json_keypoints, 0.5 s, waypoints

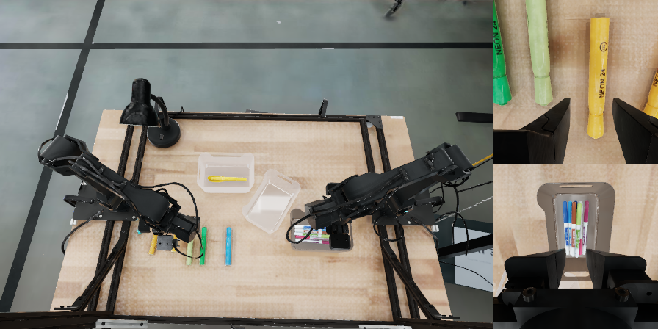R -92 -217 167, 0 0 -100, -100 4 0, 24. L -96 256 60, 1 0 -100, 0 100 0, 28. Camera -321 27 1023, 43 0 -90, 2 -100 1
{"right": {"points": [-92.1, -217.3, 287.4, -70.1, -218.0, 167.4, -114.1, -216.4, 167.4]}, "left": {"points": [-96.9, 255.4, 180.2, -96.2, 279.8, 60.3, -96.3, 231.3, 60.2]}}

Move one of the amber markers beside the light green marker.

{"right": {"points": [-92.0, -217.5, 287.5, -69.9, -217.9, 167.5, -114.1, -216.4, 167.5]}, "left": {"points": [-93.7, 263.5, 170.7, -93.0, 287.9, 50.8, -93.1, 239.4, 50.7]}}
